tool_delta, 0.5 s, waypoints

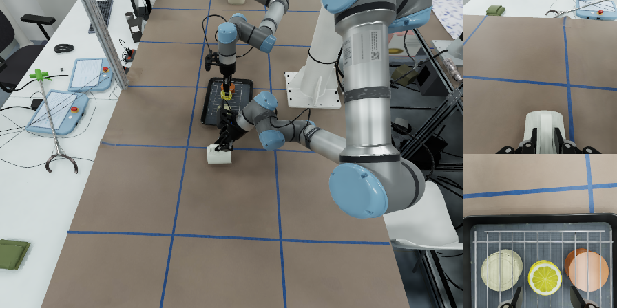R -18 917 1007, 0 100 0, 10 0 99, 68. L -58 906 657, -58 81 -3, -5 0 100, 27. Camera 1008, 0 83 56, 100 0 0

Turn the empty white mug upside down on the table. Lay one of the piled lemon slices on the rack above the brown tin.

R510499518500500500499 L502499500500426500499
